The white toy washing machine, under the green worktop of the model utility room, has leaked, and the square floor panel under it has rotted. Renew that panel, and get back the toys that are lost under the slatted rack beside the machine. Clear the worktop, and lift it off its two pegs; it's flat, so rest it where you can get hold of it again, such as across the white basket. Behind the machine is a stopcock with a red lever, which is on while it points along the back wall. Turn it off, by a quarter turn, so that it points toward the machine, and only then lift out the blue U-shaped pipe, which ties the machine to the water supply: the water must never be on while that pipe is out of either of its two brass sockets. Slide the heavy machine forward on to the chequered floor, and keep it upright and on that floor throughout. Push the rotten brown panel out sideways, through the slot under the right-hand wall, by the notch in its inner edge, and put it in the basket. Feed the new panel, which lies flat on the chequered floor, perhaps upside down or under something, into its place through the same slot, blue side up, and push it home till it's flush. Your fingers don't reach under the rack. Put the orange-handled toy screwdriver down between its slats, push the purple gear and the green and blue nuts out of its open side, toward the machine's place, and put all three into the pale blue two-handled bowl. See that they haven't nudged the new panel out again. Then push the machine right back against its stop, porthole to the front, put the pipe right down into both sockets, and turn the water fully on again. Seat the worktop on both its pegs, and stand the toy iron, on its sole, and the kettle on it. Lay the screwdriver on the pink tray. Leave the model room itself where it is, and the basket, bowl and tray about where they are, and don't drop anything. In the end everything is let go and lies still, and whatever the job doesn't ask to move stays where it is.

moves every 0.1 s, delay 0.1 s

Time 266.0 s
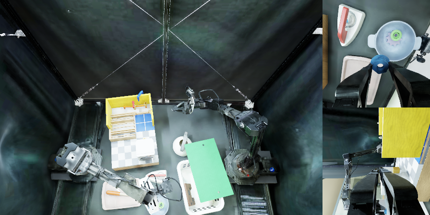C563 R518757374401498486498600503000 L493770261517598506535499406025

L502523477500511501490
L503533483500514500490
L503534484500514500490
L498541490501511501490
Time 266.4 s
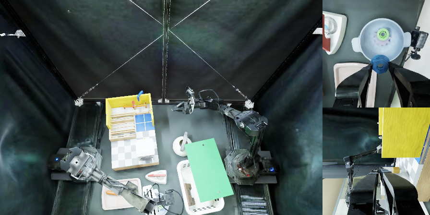C563 R518757374401498486498600503000 L495777253519598502520498402025

L496546494501510502490
L496546498501509502490
L496545500501505502490
L496548501
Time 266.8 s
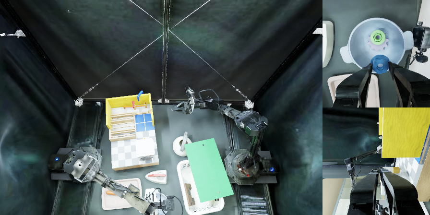C563 R518757374401498486498600503000 L495789251519598500508499400025

L496535501
L495529502
L495527502
L496522502
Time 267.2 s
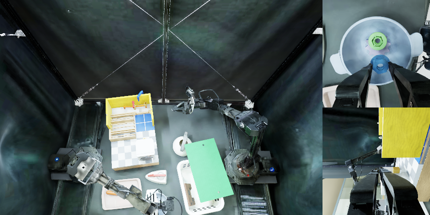C563 R518757374401498486498600503000 L495799251519598500507499400025

L496515502
L495511502
L495508502
L495508502
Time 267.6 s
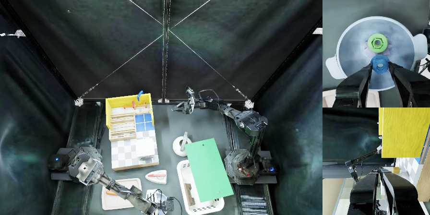C563 R518757374401498486498600503000 L495801251519598500507499400025

L497506501
L498504501500500501514
L498503500500500501512
L499501500500500500510
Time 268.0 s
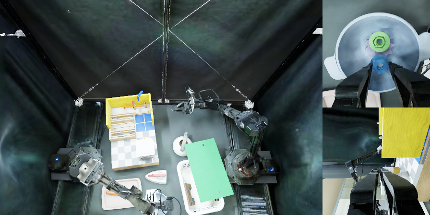C563 R518757374401498486498600503000 L494803251518598501507500400031

hold
hold
hold
L499489500
L500479499
